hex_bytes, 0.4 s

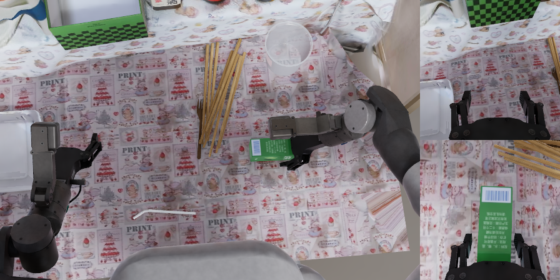R 162 1276 263, -52 85 -5, -9 0 100, 63. L -258 1090 245, 5 61 79, 100 -1 -6, 72. Camera 1309, 0 98 22, 100 0 0

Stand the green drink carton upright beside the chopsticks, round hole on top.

7EA7FB7EF7FB8A58061F0800800800800800800000
